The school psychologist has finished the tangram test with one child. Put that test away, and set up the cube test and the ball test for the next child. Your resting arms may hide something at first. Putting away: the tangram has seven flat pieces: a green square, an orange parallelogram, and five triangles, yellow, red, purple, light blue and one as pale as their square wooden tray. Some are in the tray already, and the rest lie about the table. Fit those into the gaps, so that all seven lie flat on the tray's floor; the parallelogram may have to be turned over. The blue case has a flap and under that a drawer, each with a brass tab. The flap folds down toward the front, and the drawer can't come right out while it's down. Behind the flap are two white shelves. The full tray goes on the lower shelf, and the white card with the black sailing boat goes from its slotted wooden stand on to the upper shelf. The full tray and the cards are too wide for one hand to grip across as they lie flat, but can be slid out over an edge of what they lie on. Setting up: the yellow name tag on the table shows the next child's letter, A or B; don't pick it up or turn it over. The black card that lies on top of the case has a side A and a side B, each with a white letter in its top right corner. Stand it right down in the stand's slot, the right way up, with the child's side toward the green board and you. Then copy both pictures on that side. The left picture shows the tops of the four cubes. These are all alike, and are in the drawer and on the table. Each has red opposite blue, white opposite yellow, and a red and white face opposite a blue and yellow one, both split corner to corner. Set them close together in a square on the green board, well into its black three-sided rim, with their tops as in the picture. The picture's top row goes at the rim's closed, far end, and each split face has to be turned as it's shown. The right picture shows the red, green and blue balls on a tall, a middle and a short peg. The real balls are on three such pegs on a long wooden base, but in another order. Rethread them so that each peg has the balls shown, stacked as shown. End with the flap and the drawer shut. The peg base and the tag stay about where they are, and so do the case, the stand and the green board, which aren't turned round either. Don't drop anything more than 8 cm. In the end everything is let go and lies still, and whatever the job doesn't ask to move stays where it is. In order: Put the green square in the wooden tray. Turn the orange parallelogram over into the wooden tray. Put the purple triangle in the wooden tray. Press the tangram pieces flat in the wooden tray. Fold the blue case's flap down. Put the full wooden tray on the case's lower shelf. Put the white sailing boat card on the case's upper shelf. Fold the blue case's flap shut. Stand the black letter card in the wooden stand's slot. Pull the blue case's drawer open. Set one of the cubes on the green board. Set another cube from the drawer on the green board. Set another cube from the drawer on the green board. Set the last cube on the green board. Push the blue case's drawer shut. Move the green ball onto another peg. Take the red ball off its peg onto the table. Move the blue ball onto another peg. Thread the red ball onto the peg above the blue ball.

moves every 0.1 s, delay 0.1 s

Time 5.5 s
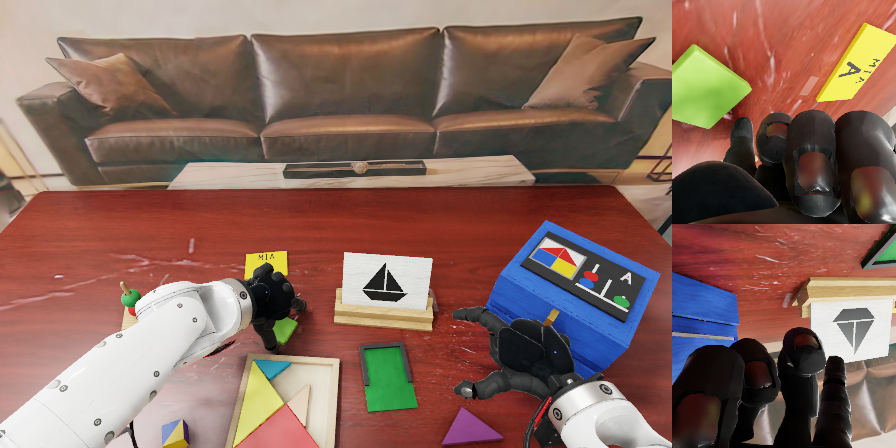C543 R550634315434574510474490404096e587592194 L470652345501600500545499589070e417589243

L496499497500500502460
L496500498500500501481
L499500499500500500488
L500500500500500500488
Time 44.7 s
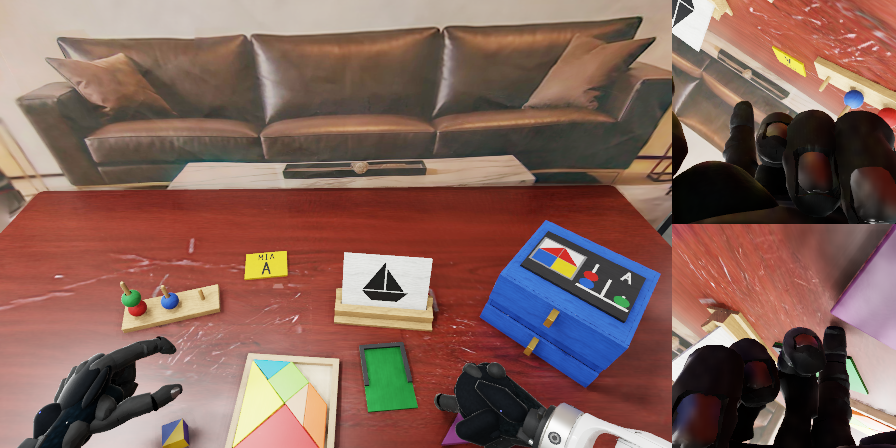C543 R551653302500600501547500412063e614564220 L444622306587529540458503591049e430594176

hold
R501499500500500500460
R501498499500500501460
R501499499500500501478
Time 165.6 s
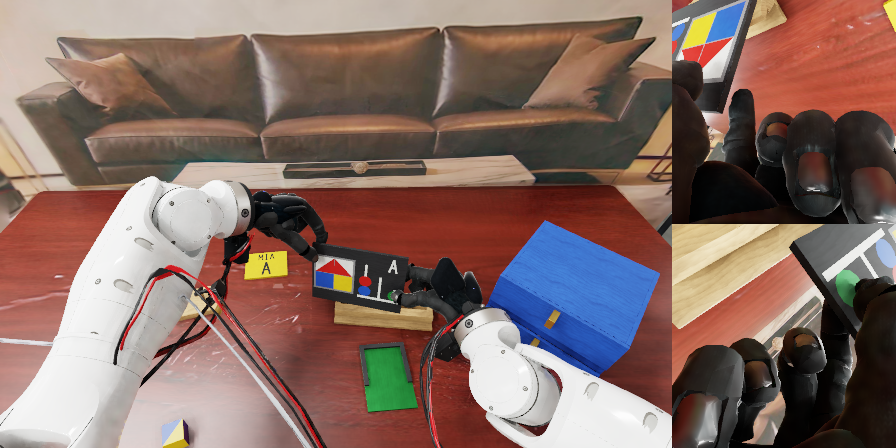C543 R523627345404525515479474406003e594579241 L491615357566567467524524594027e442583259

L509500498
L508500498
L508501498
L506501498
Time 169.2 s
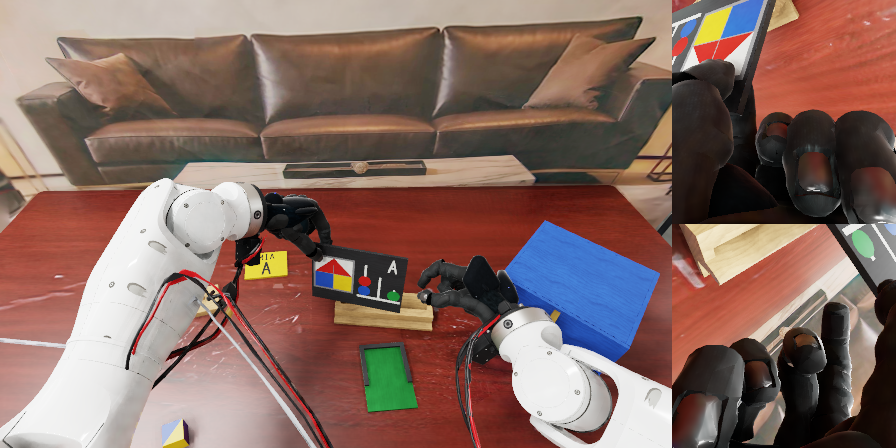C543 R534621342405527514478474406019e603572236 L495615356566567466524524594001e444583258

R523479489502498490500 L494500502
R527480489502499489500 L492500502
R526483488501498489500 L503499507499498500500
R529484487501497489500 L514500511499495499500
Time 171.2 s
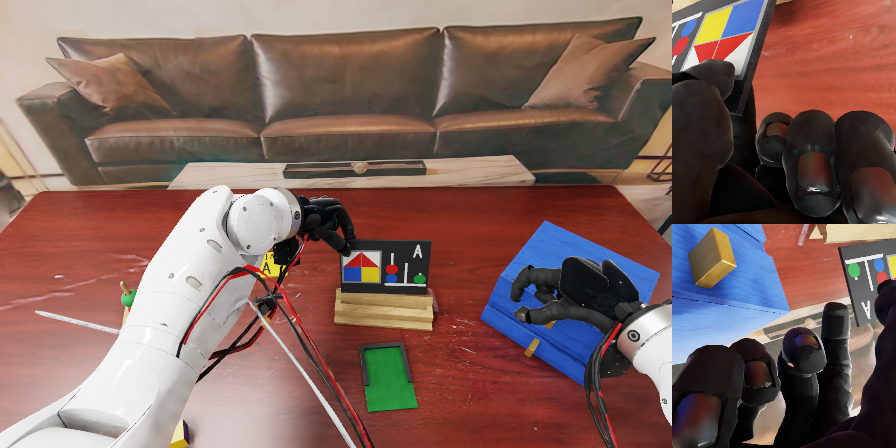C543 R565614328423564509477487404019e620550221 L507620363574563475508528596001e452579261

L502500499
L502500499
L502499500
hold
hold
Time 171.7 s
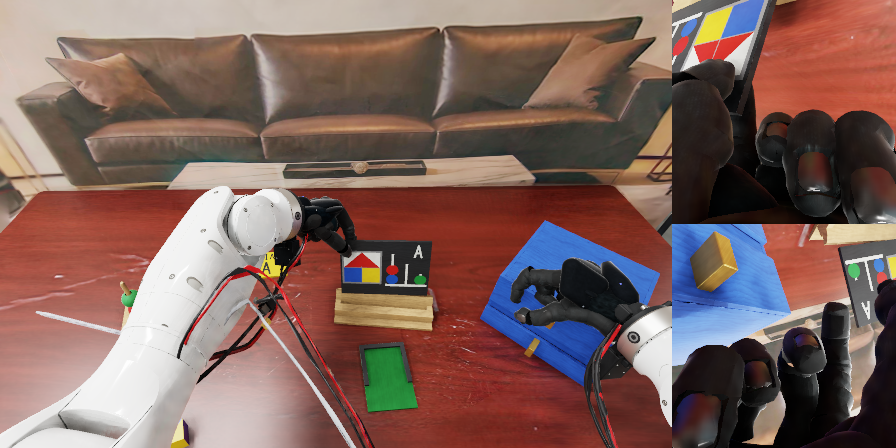C543 R565614328423564509477487403019e620550221 L507620363574563475508528596001e452579261

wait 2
L501503500
L501506499498500500500
L501506499
L501504500498499500500
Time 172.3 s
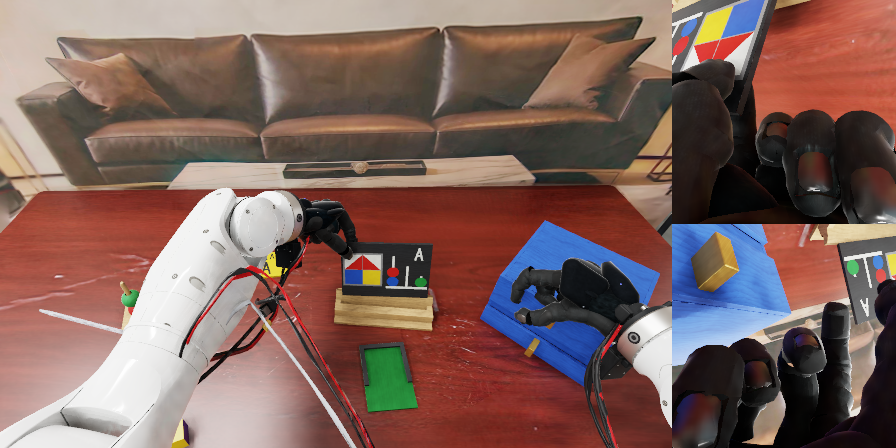C543 R565614328423564509477487403020e620550221 L508622363573563474509529595001e452579262

L501505500
L501506499
L500507499
L499507498
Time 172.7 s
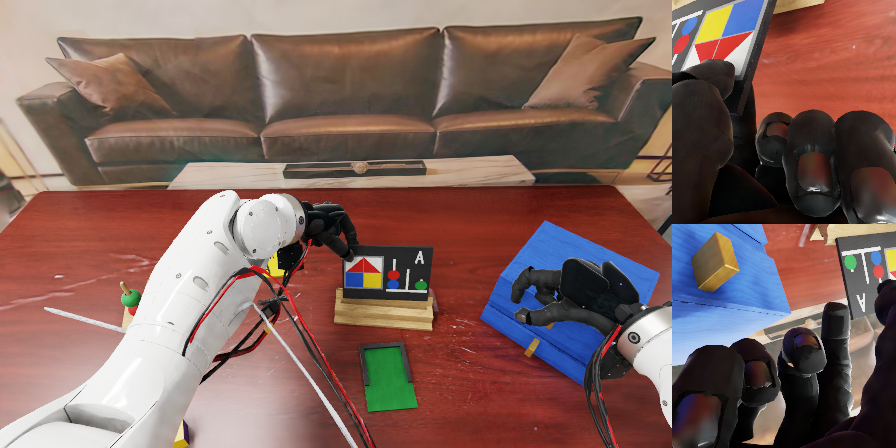C543 R565614328423564509477487403020e620550221 L508623363574562474508530595001e453579262

L499506497
L499507497
L499507497
L498507498
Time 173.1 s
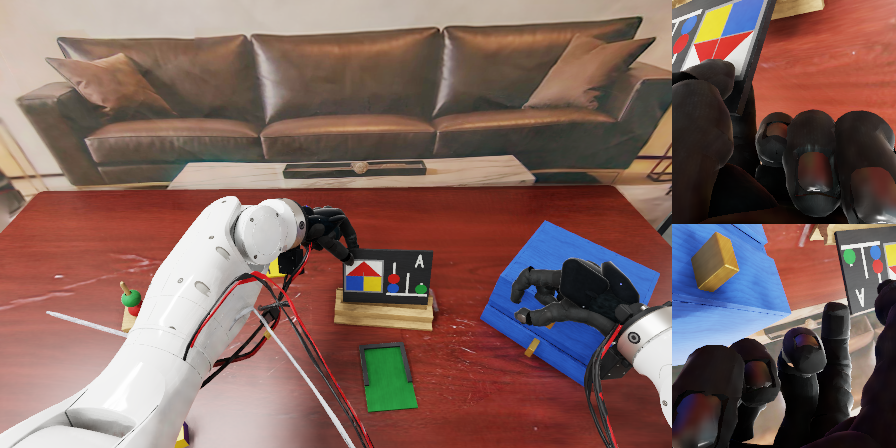C543 R565614328423564509477487403020e620550221 L509625362574562474508530595001e453579261

L496505498499500501500
L494504499
L498504499500500504500
L502505498500501506500
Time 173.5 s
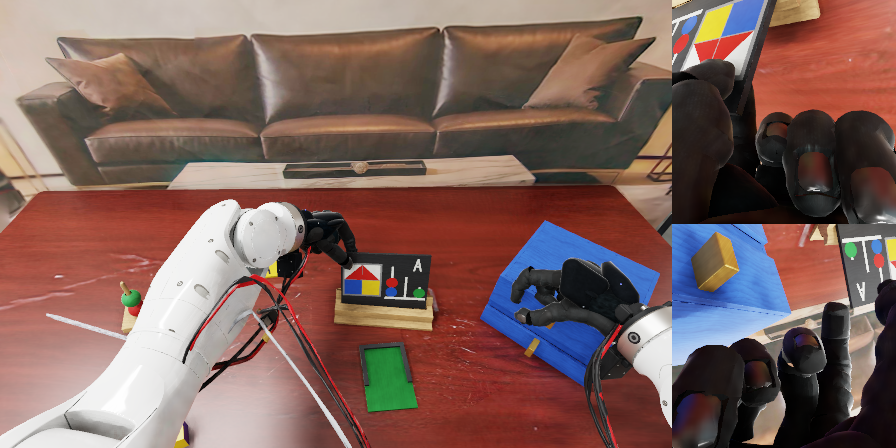C543 R565614328423564509477487403020e620550221 L508627362573563474508531595001e452579261

L504503498500501504500
L502503498
L501505497
L500506497
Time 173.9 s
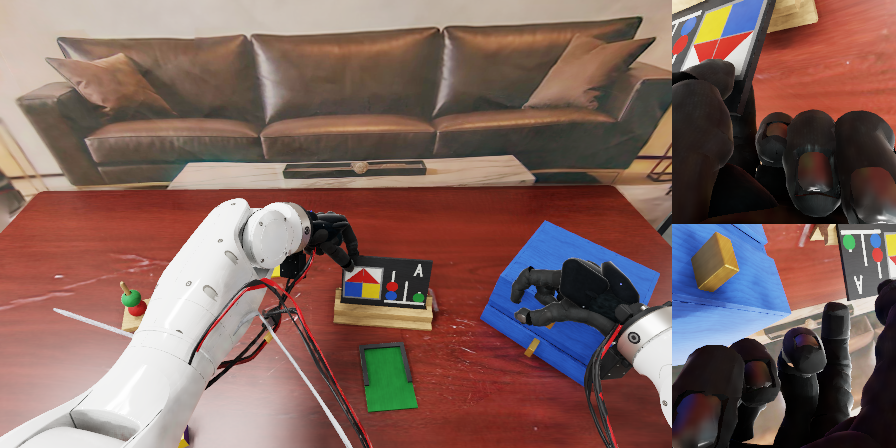C543 R565614328423564509477487403020e620550221 L509628361570567473507531595001e453579261

L500504498
L500503498
L500503498
L500503498
L500503499
L500503499
L500500500
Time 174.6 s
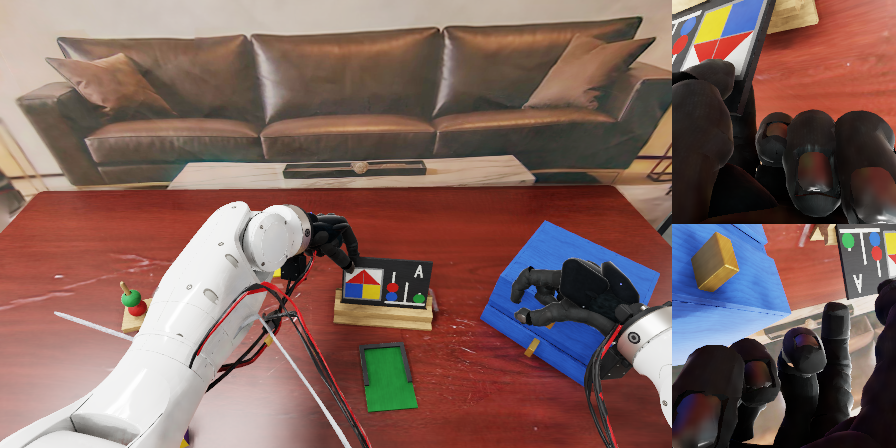C543 R565614328423564509477487403020e620550221 L509629361570566474507530595001e453580261

hold
hold
hold
hold
L500500500500500500526
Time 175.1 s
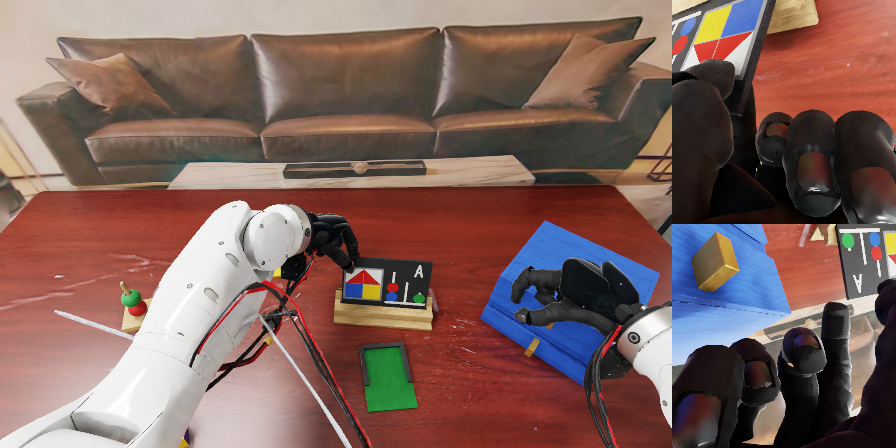C543 R565614328423564509477487403020e620550221 L509629361570566473507531595001e453580261

L500500500501500500526
L500500500501500500514
hold
L500498501
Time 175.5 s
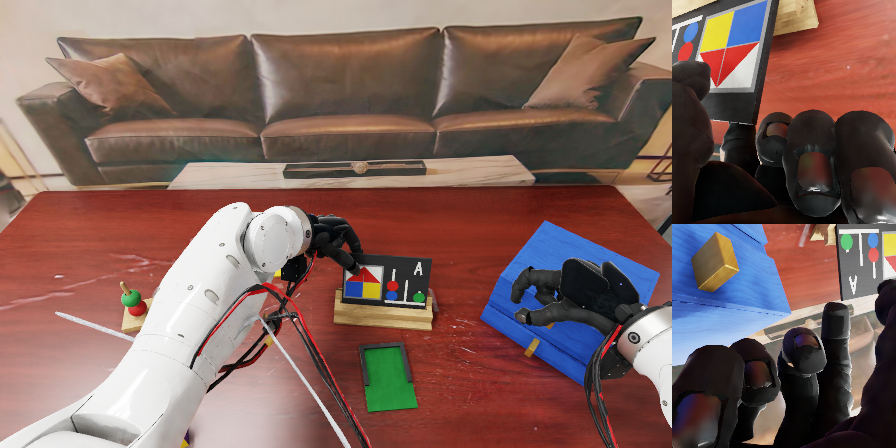C543 R565614328423564509477487403020e620550221 L509629360570567473507531595022e453580261

L500499501
L500499501
hold
hold
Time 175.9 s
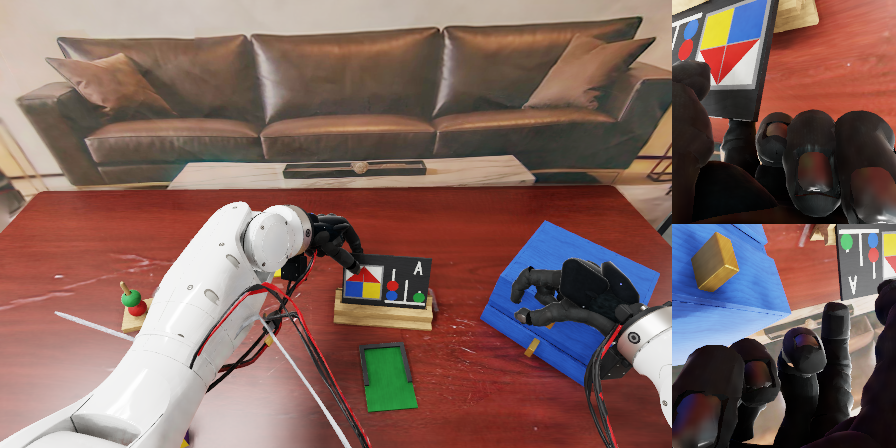C543 R565614328423564509477487403020e620550222 L509629361570567474507530595022e453580261

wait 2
R501504500501497492509
R503508500501494485509
R503508501501493484505
R503507501502493484500
R504507501502493484500
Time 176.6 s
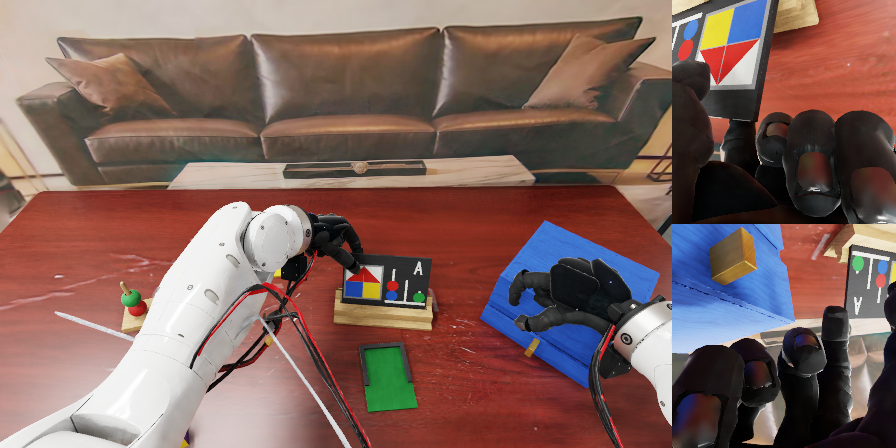C543 R566618327440580504485494401027e620550223 L509629361570567474507530595022e453580261

R503507501501493484500
R503508501501493484500
R503507501501493484500
R503507501501494484500
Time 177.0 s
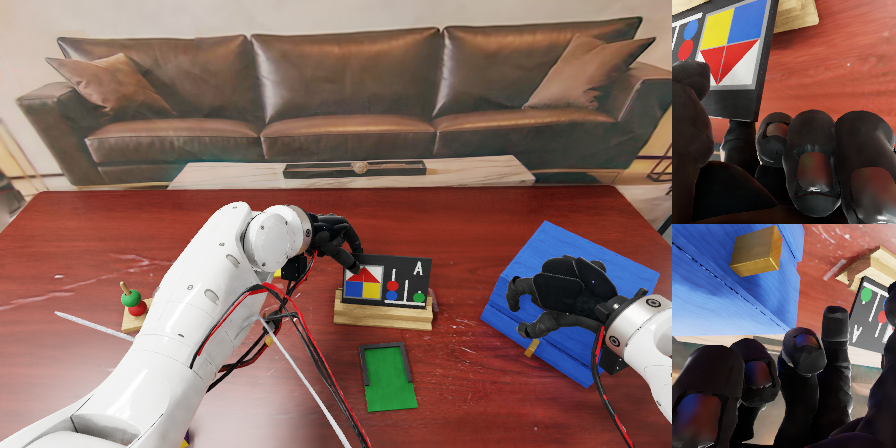C543 R568622327458591500494497400027e620550224 L509629361570567474507530595022e453580261

R502507501502494484500
R500507500502493484500
R500507500501492484500
R501507500501493484500
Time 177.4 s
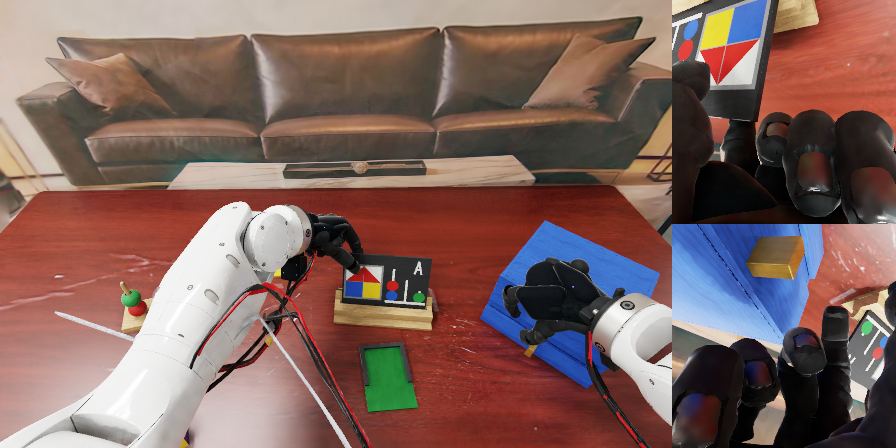C543 R570626327482598499503500400027e619550226 L509629361570567474507530595022e453580261

R501507500502493484500
R500508500502493484500
R500508500501493484500
R501507500501493484500
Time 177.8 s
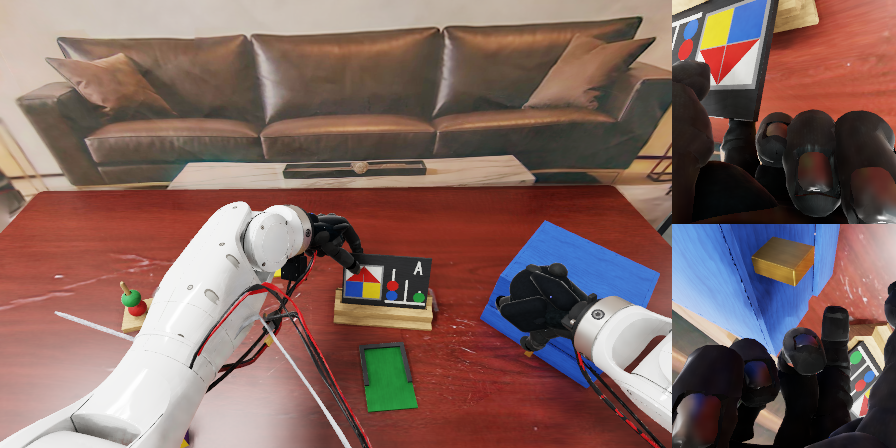C543 R572630327507600501513500401027e618551228 L509629361570567474507530595022e453580261

R501507500501492484500
R500508500501492484500
R500508500501493484500e496509504
R501508500501493484500e496509504
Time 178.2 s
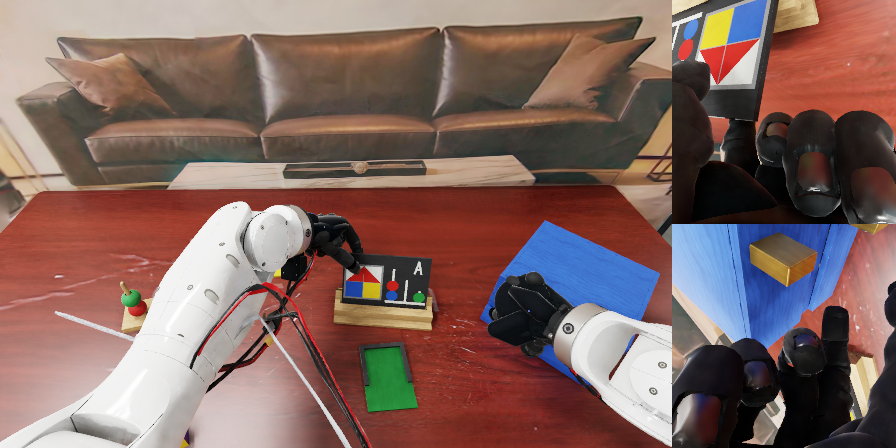C543 R573633327534594505525496403027e617553231 L509629361570567474507530595022e453580261

R501509499501493485500
R501508499501494486500 L487492501
R502507500501495487500 L474485503
R501505500501496489500 L470483505501498501500
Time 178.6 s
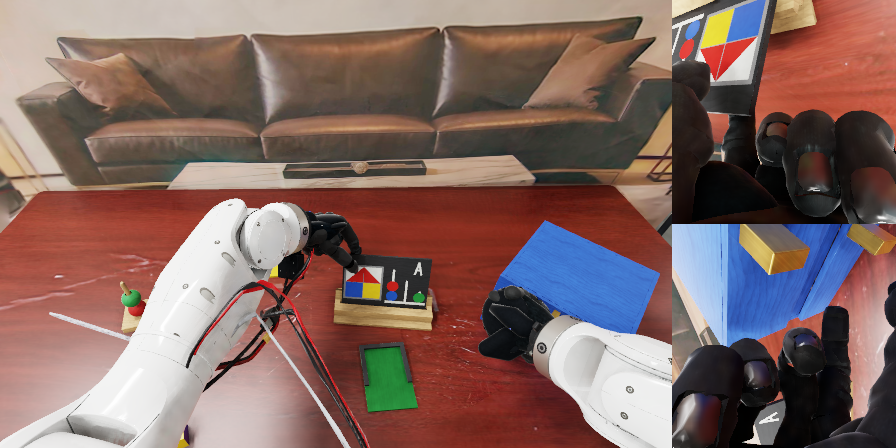C543 R574637326550586510532492406027e615555233 L506627361569567473508531595022e452581260

R501505500501496490500 L470491495502498502500
R501505500501495490500 L470497484503498502500
R502506500501495490500 L466503479502498503500
R501504501501498494500 L478504485
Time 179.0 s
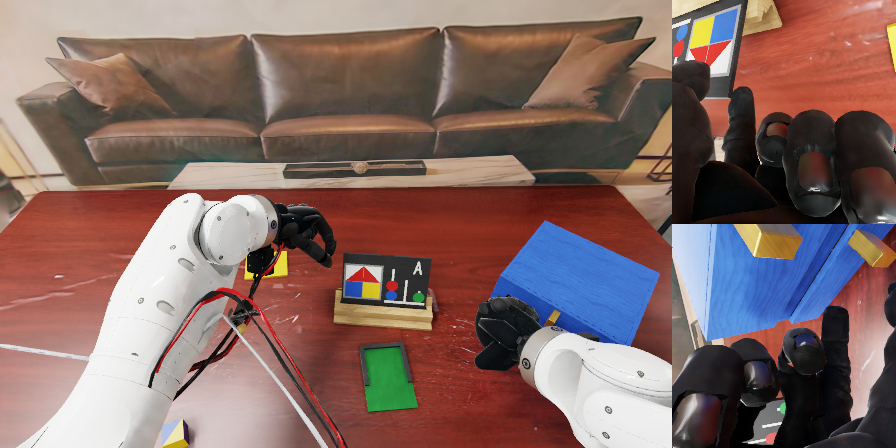C543 R575639326562577516537488408027e614557234 L495622358568570476505528596022e447586255

R501503501501498493500 L478502486501499502500
R502503501501496490500 L473500482502499502500
R501505500500496490500 L468501481502498503500
R501504500500498494500 L478503486501498502500e483510483
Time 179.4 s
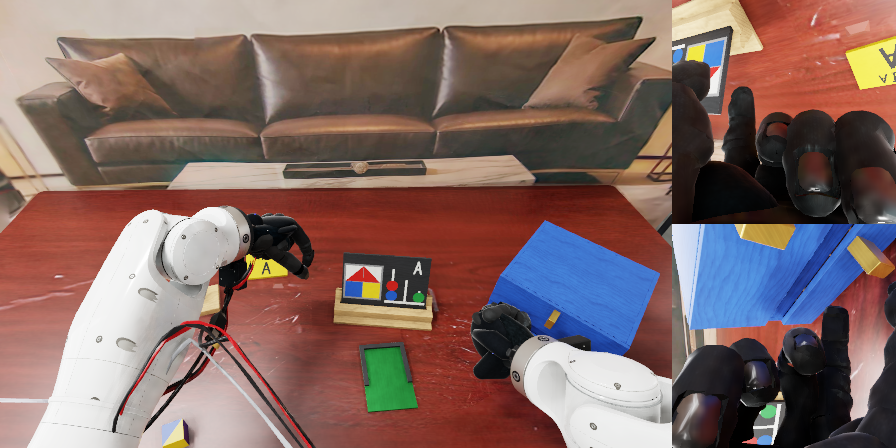C543 R576641326570568520540484410027e613558236 L485622352566572479503526597022e442592248

R500502501501498495500 L483502488501499501500e485508486
R502502501501498494500 L482502488502499502500
R501502501500498495500 L483502489
R501501501500498496500 L486502491500499502500
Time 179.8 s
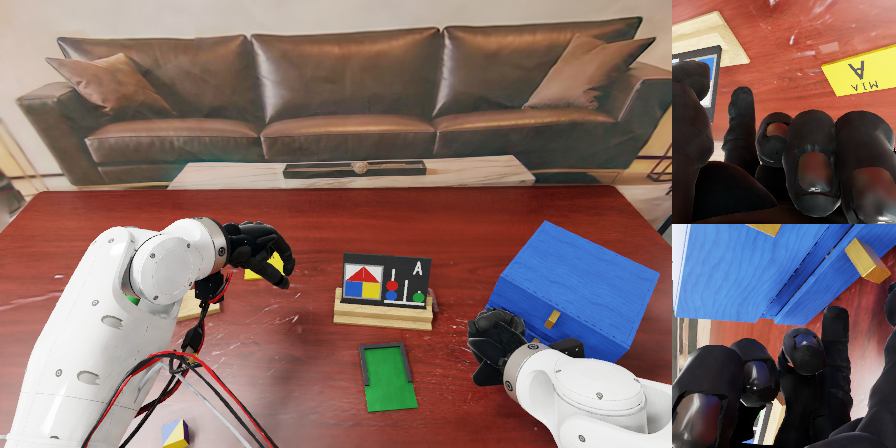C543 R576643326575562522542481411027e612559237 L478622347565574482501524597022e437595242

R500500501501499497500 L489501493
R500501501501499497500 L491500494
L492501495501500500500
R501501500500499498500 L492501495
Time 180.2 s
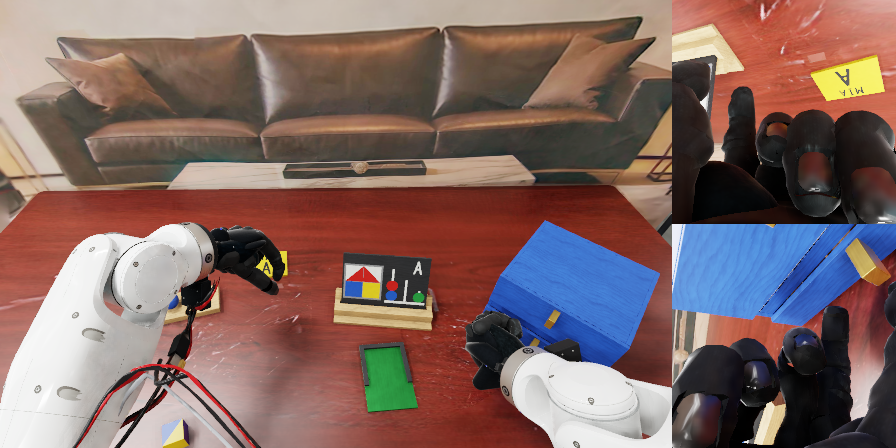C543 R576643326577559524543480412027e611559238 L474622345564575482500523597022e435596239

L493501495501499501500
R501500501501500498500 L493500495
L495501496
L496501498
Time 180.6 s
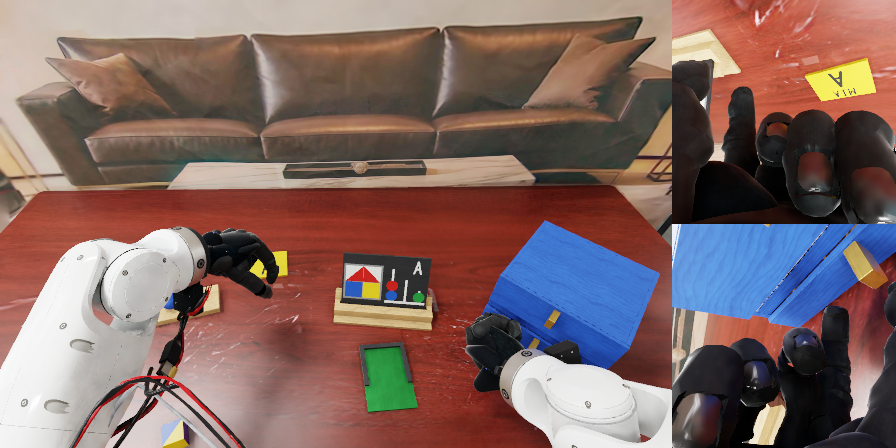C543 R577643326578557525543479412027e611560238 L472622343563576484499522598022e434597237

L498501499
hold
hold
R504503502
R508506504
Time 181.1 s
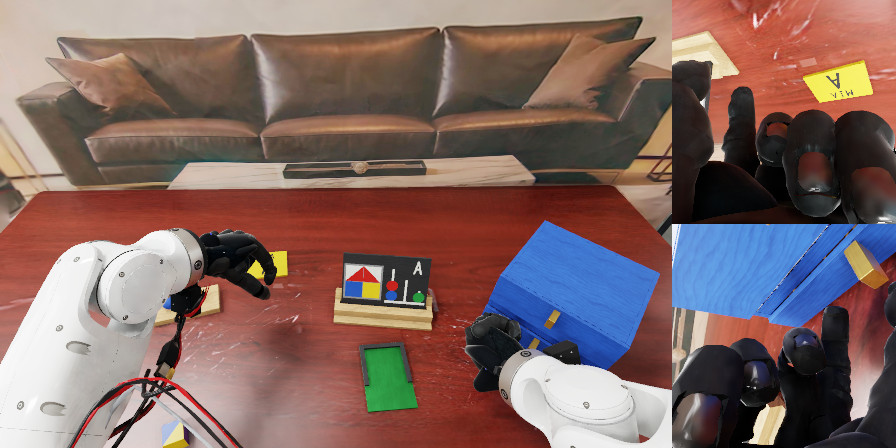C543 R577644326579556525543480412027e611560238 L471622343563576484499522598022e434597237

R509507503
R505505501
R504505500
R504505501
